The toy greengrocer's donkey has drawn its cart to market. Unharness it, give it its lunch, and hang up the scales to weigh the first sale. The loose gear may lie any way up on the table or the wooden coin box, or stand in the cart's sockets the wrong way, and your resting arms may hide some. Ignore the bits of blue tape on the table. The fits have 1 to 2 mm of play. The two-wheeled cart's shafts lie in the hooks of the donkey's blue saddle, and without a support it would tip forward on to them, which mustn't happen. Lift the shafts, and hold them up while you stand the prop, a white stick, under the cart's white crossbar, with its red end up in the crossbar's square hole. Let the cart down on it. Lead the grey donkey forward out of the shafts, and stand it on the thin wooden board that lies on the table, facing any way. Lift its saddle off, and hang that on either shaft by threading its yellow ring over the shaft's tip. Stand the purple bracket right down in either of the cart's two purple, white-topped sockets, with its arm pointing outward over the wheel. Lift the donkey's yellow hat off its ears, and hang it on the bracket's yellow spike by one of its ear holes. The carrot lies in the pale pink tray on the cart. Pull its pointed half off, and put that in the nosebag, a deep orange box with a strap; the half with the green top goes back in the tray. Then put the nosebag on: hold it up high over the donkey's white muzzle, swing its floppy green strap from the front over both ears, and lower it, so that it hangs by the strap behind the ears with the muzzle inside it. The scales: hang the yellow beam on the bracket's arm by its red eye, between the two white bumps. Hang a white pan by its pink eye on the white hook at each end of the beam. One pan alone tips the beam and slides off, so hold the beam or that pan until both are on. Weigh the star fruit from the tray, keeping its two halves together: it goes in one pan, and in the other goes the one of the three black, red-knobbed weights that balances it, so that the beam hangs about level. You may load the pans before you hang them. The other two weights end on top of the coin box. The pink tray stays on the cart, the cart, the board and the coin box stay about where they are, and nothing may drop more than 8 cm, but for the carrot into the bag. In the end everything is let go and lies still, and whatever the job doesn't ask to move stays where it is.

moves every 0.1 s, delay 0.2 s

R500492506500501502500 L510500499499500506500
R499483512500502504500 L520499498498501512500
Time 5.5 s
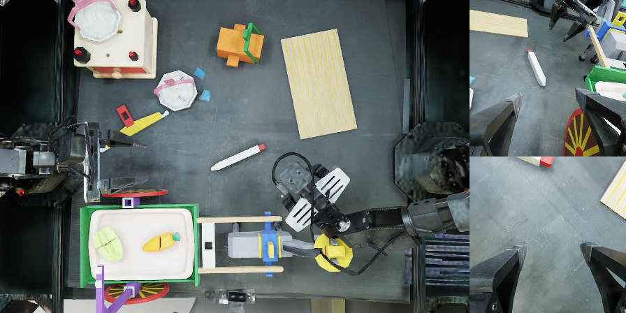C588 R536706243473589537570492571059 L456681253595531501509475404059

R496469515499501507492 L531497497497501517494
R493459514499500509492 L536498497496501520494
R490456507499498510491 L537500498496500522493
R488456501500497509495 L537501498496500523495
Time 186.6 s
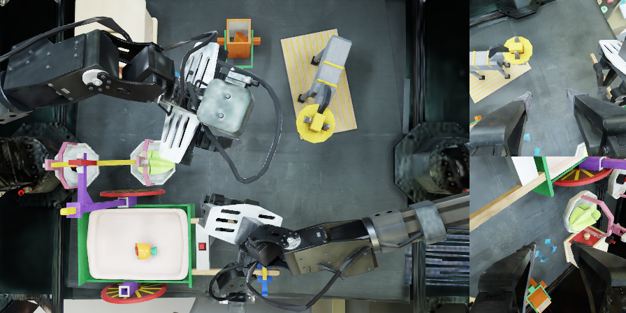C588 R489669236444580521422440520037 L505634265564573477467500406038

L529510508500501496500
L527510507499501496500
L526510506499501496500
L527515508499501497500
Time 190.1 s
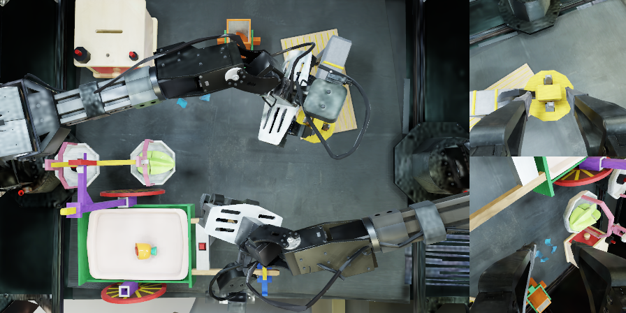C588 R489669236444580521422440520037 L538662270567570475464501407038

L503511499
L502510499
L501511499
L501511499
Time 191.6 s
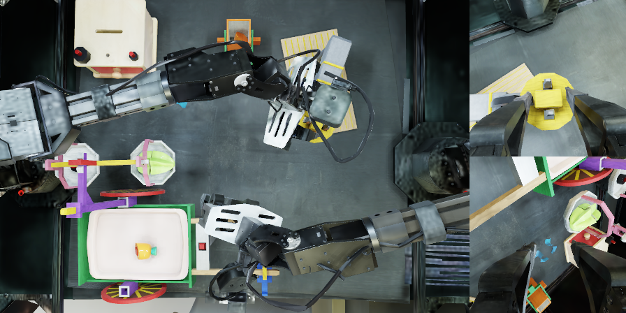C588 R489669236444580521422440520037 L539665270566571474463500407032

L500500501500500500490
L500500500500500500490
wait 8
L500492500
L500483501
L500476501
L500475501
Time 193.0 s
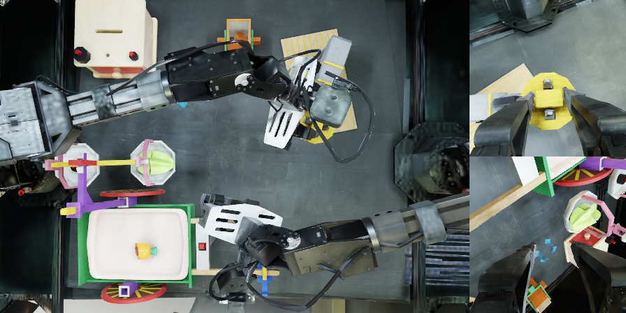C588 R489669236444580521422440520037 L539663269565571474463500407031

L499471501
L498469501
L485471500501503500490
L472472499502506500490
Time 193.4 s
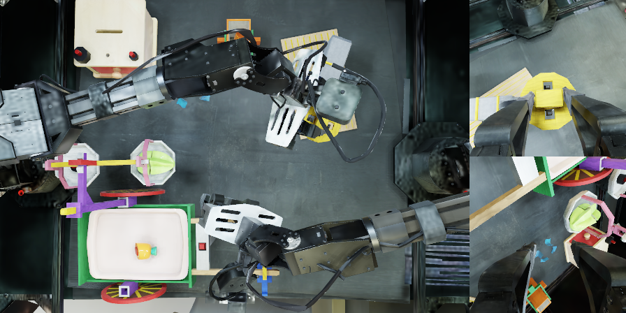C588 R489669236444580521422440520037 L539653269566571474463499407031

L455466497502509500490
L442461499502511499490
L436463498502512499490
L434466496502512499490
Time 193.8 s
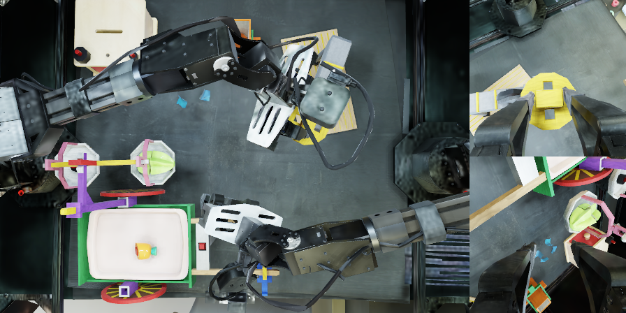C588 R489669236444580521422440520037 L530646267562572469455501411031

L434470491502513499490
L434473488502513499490
L435475486502513499490
L435478485501513499490
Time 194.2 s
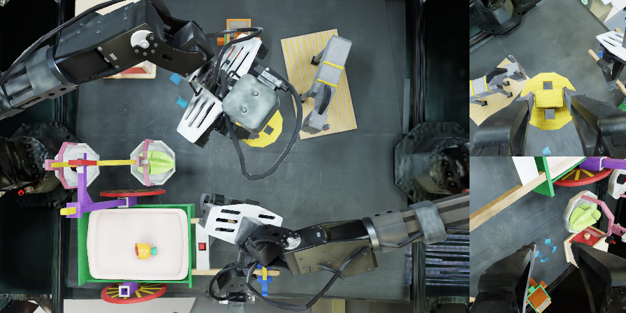C588 R489669236444580521422440520037 L508635265558572462441505419031

L435480483501515498490
L436481483501515498490
L439486480500516499490
L443491477499517500490
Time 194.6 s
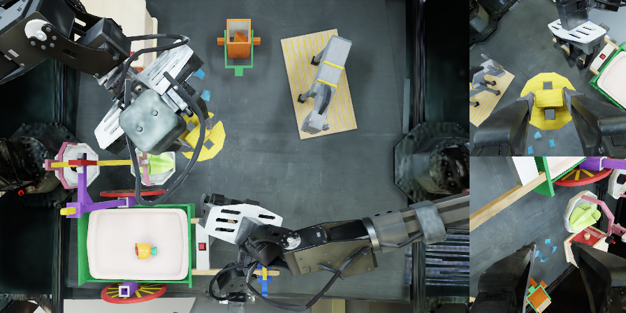C588 R489669236444580521422440520037 L485625259553572454428509432031

R501495509503501500500 L448496474499519500490
R503492518506501499500 L451499473499520501490
R504490529509502498500 L454502472498521501490
R505487537511503498500 L456504470498522502490
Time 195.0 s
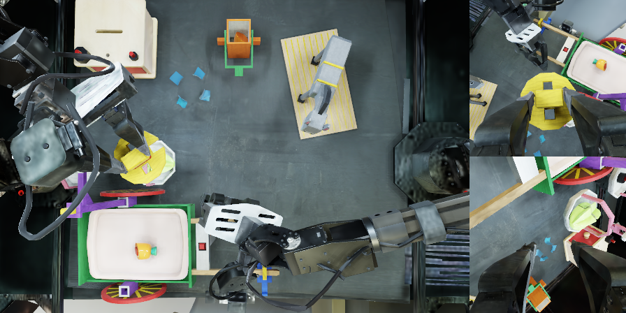C588 R490669237445580523422440519037 L466620251544571445415513450031

R505488543512503497500 L457504469497523502490
R506491543513503496500 L456505467497523502490
R507495542513503494500 L458505468498522502490
R507498540513503493500 L462506471498521502490
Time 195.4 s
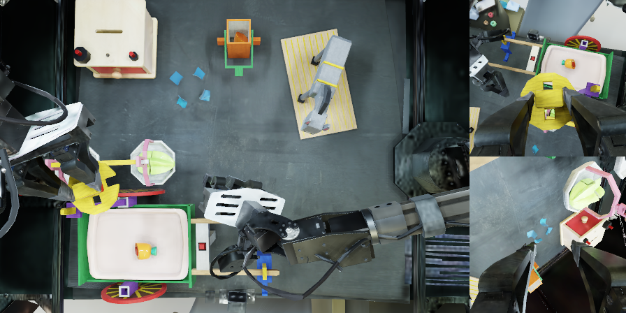C588 R491667249449578536419442511037 L448619239526570434404514477031

R507504539514502491500 L472512478498516502490
R507509538514502490500 L481516485498510503490
R508513537514503488500 L489521491498505504490
R508515537513503487500 L494523494498502504490
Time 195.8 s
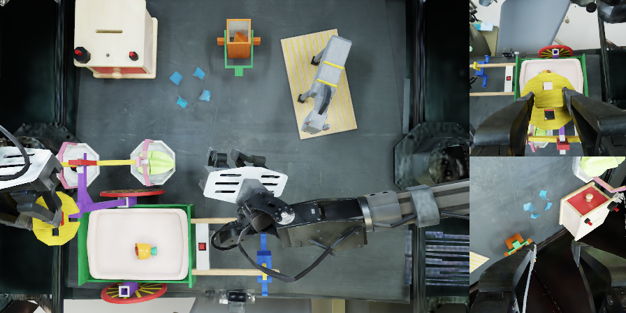C588 R494667262457576549414449504037 L436620230514570430401516496031

R508517537513503487500 L497524495499501503490
R508518537513503487500 L498525496499501503490
R508521536512503486500 L499518497499501504490
R510524536512503484500 L500512499499501504490
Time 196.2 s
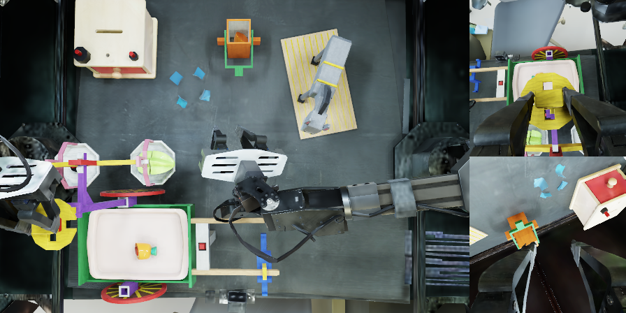C588 R496673273470573561407462499037 L434626228513569429401516498032

R510524534511503485500 L501508500499501504490
R509523532510503486500 L501508500499501504490
R509528531509503484500 L502507500499501504490
R510531533509503483500 L502507500499501504490
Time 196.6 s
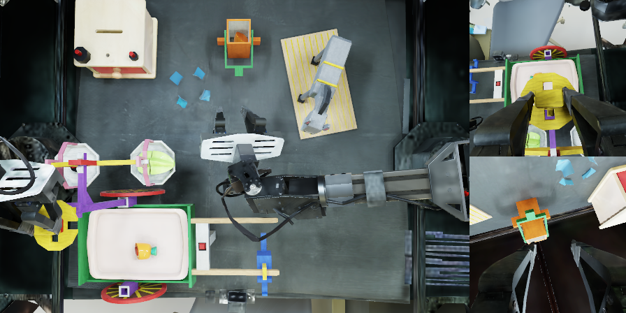C588 R499681283484569571402479498037 L434627228513569429401516498031

R508526529508503486500 L501506500499500503490
R505519525506503490500 L501504500
R502508515504502495500
R500500508502501498500
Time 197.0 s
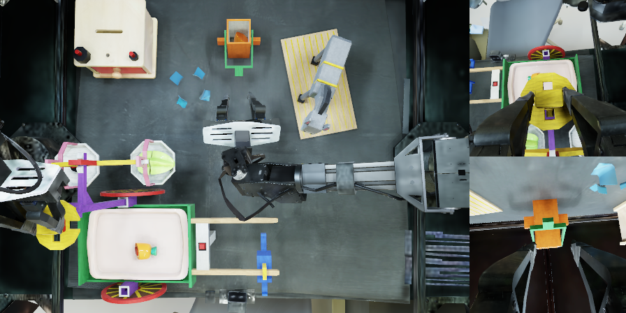C588 R502692291498564577400497499037 L434629228511569429401513498031

R499496505
R499495505
R499496505
R499496505
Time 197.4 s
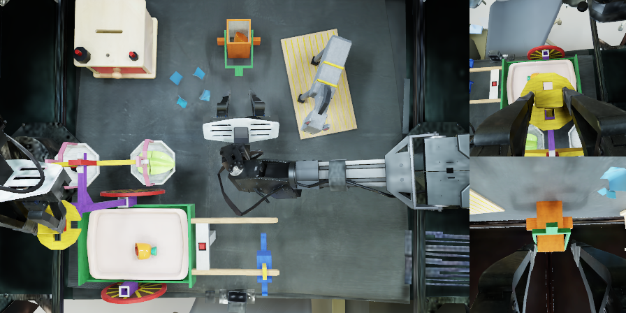C588 R502693292499563577400499500037 L434629228510569428401513498031

R500496504
R500498503
hold
hold
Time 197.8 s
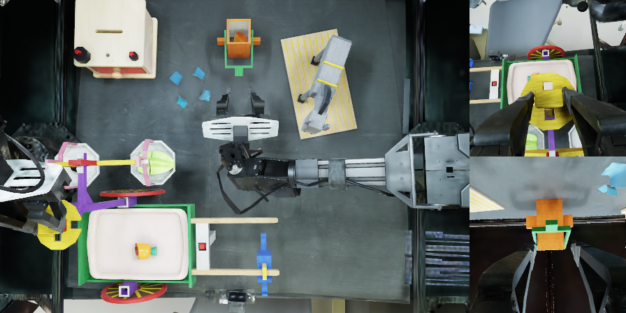C588 R502692293500563578400500500037 L434629228511569428401513498032

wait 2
R500506508
R500511515 L500501499
R501517523 L500501498
R502522528 L500502497
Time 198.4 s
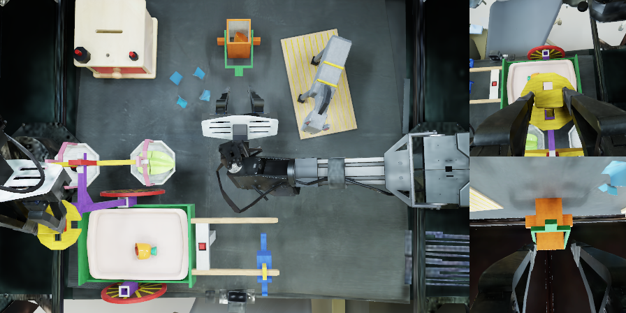C588 R502693295499563578400499500037 L434629228511569428401513498032

R503522525 L500501497
R504519520
R504513510
R503508502
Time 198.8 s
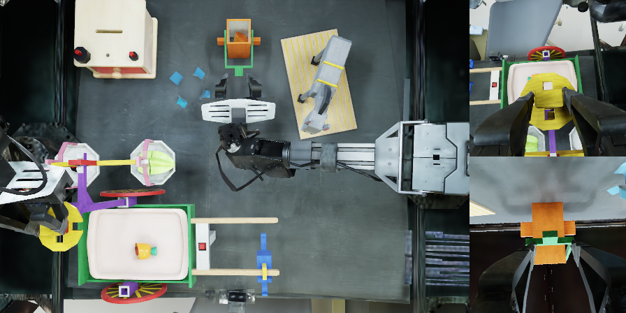C588 R501699304499563578400499500037 L434630227511569428401513498032

R503505499 L499502500
R503504499 L499505500
R503504498500500499494 L500506500
R504503499500500499494 L501507500
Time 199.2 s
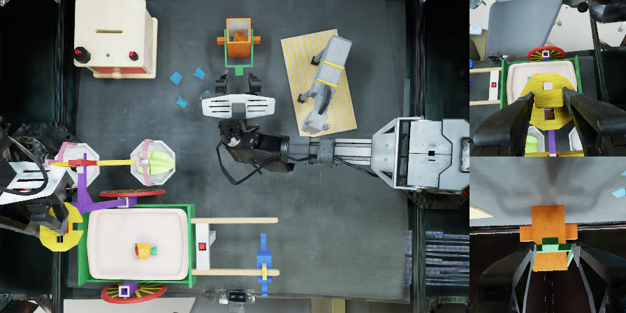C588 R501700306499563578400499500037 L434630227510569428401513498031

R503503499500500499490 L501507500
R501502499500500500493 L500507501
R501501499500500500479 L500504500
R500501499500500500482
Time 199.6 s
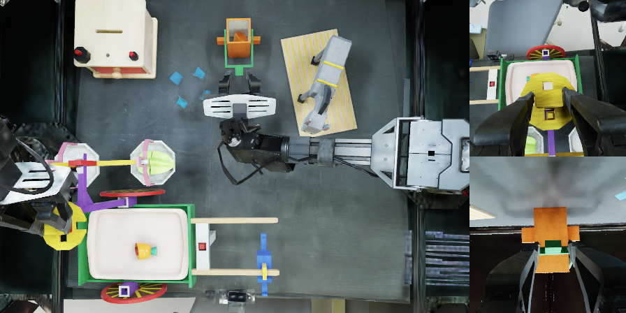C588 R502701306500563578400500500028 L435632227510569428401512497031

R499499499500500500491
R500500499500500500491
R500499500500500500492
hold
hold
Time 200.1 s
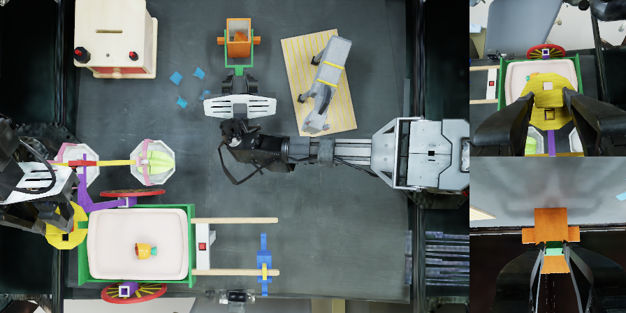C588 R502701306500563578400500500017 L435633227510569428401512498031

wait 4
R500490499 L500503500
R500480499 L500506501
R500469497499500501490 L501509501
R499459495498501503490 L501510501
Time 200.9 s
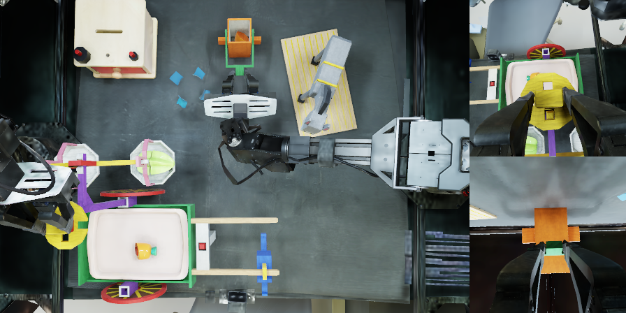C588 R503701306502563578400502501017 L435634227510569428401513498031

R501456482491504504490 L501510501500499499490
R505458471485507505490 L501510501
R505462465482507506490 L501506501
R504467464481507506490 L501504502
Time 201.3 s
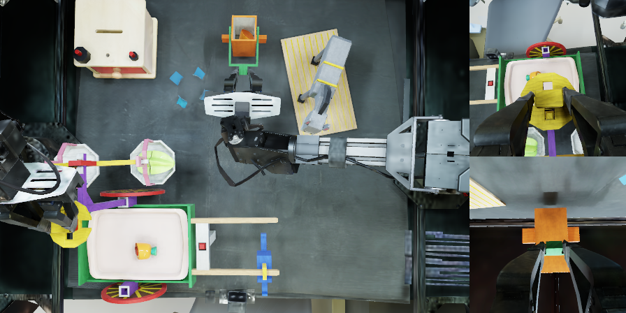C588 R505690301505570571400502506017 L435637227511569428401515499031

R503472465481507506490
R504473465481507505490
R503474463479507506490 L501501501499499501514
R502475462479507507490 L501501501499499501510
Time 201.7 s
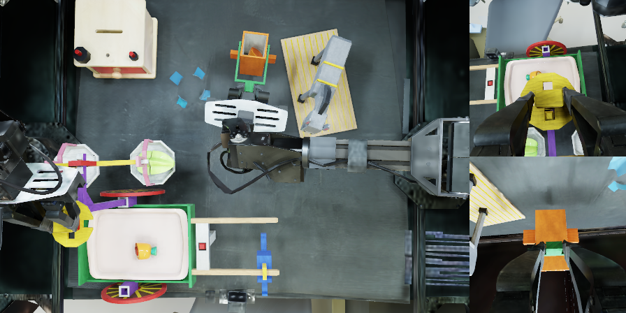C588 R508684291509583555401501515017 L435638227511569428401515499031

R502477461478507508490 L501500501499499501506
R502478461478507508490
R502479460478507509490
R503480461478507509490
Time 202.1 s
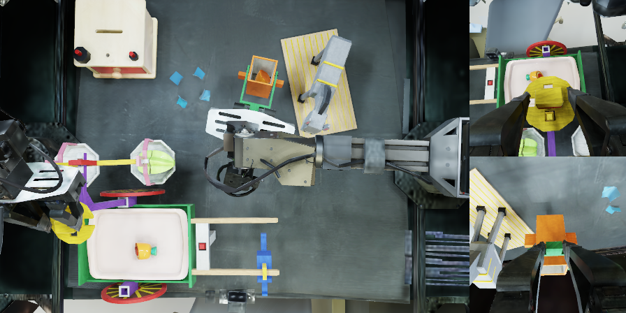C588 R510679277509595531403501523017 L435638227511569428401514498041

R502482462478506509490
R503485462479505509490
R504490463480504508490
R504491463482503507490
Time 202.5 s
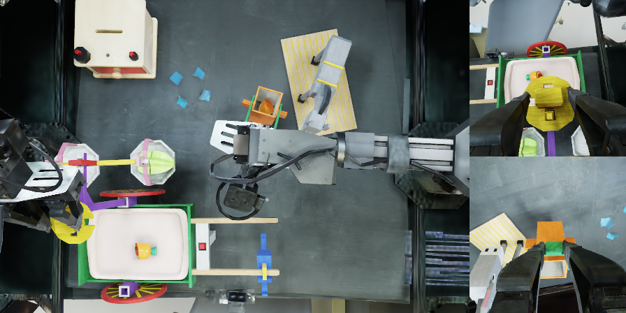C588 R511674261501600503405500531017 L435638227511568428401514498041

R504493466483503506490
R504496467484502505490
R508498473487501504490
R512501479491501503490
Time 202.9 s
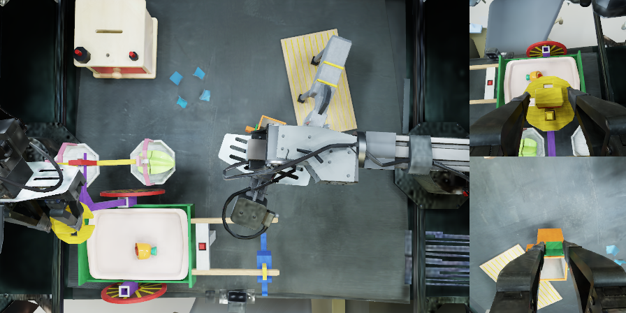C588 R513673250495598483406501533017 L435638227511568428401514498041

R515501487494501503490
R517502491497500502490
R517503495
R517504495
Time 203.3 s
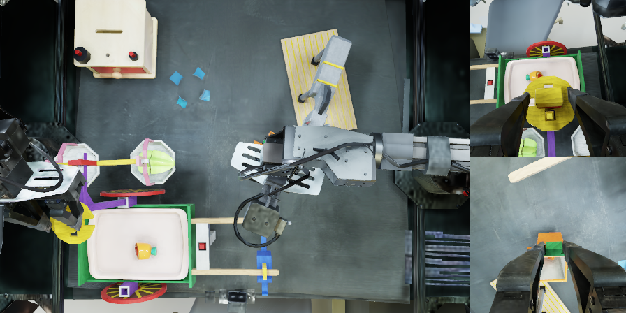C588 R517674245493597476406502534017 L435638227511568428401514498041

R517504495
R517504495
R517505496
R517505495
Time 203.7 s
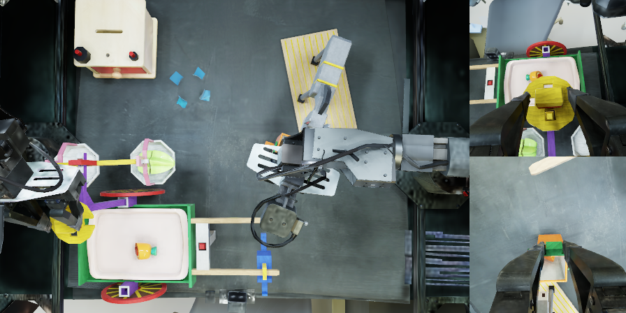C588 R525676245493597476406502535017 L435638227511568428401514498041

R510503496
R504501496
R500499497
R499499497
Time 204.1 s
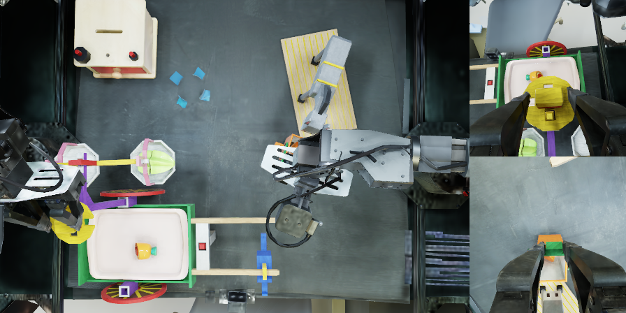C588 R529678245493597476406502535017 L435638227511568428401514498041

R499499497
R499499497
R500499497
hold
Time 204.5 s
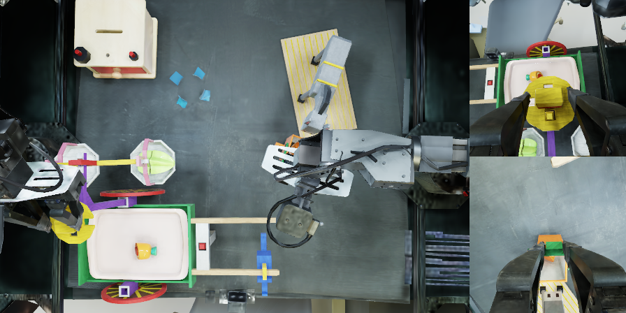C588 R529678244493597475406502534017 L435638227511568428401514498041

hold
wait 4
R502500507 L499495505
R505501514 L498489511
R506501520 L498484518
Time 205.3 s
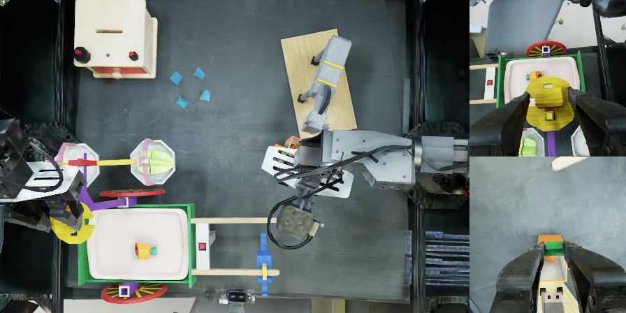C588 R529677244492596475406501533017 L435638227511568428401514498041

R507501524 L497480520
R508500524501501500490 L498481518
R509501523 L498483516
R509501523501501499490 L498490510
